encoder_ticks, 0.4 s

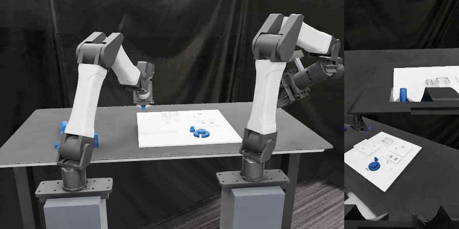R joints -59 95 77 -78 -54 -97, 239 -431 157, 67 46 -58, 57 -82 1, 48. L joints -28 117 73 17 -24 -11, 514 51 82, 91 -2 -41, -2 -100 -1, 12. Camera -843 66 496, 94 -9 -32, -10 -100 0
1372,3126,2920,1165,1429,941,48,1735,3383,2881,2246,1778,1920,12

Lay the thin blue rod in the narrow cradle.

1372,3126,2920,1165,1429,941,48,1668,3625,3271,2003,1713,1839,0
